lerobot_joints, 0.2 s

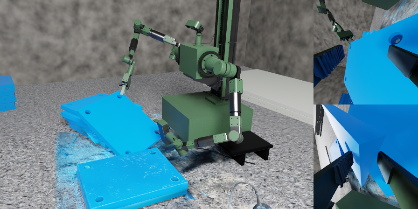R joints 25 56 -52 -106 65 12 116, 497 -272 304, 46 47 -76, -25 -75 -61, 47. L joints 74 59 -37 -79 38 -50 14, 352 124 182, 10 -100 -2, -25 -1 -97, 83. Camera 938 1742 965, -32 -88 -34, -94 34 0
{"right_j1.pos": 24.8, "right_j2.pos": 55.8, "right_j3.pos": -52.0, "right_j4.pos": -106.0, "right_j5.pos": 65.3, "right_j6.pos": 12.5, "right_j7.pos": 115.8, "right_grip.pos": 55, "left_j1.pos": 73.6, "left_j2.pos": 59.5, "left_j3.pos": -37.2, "left_j4.pos": -78.9, "left_j5.pos": 37.6, "left_j6.pos": -49.7, "left_j7.pos": 14.1, "left_grip.pos": 97}

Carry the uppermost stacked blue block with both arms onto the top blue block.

{"right_j1.pos": 24.7, "right_j2.pos": 55.4, "right_j3.pos": -51.3, "right_j4.pos": -106.2, "right_j5.pos": 65.8, "right_j6.pos": 8.7, "right_j7.pos": 115.1, "right_grip.pos": 42, "left_j1.pos": 74.0, "left_j2.pos": 59.0, "left_j3.pos": -37.4, "left_j4.pos": -77.6, "left_j5.pos": 37.6, "left_j6.pos": -50.7, "left_j7.pos": 15.4, "left_grip.pos": 96}
